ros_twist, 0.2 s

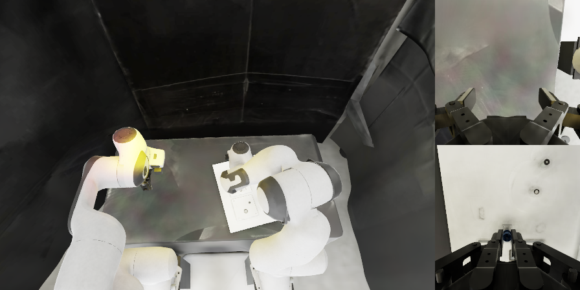R 410 -131 53, 0 0 -100, 20 -98 0, 11. L 331 248 311, 1 2 -100, -100 3 -1, 85. Camera -85 -27 1222, 52 -1 -85, -5 -100 -2

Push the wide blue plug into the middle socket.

right_twist: {linear: {x: -0.001, y: -0.001, z: -0.005}, angular: {x: 0.00, y: 0.00, z: 0.00}}
right_gripper: {position: 0.000}
left_twist: {linear: {x: 0.000, y: 0.000, z: 0.000}, angular: {x: 0.00, y: 0.00, z: 0.00}}
left_gripper: {position: 0.085}
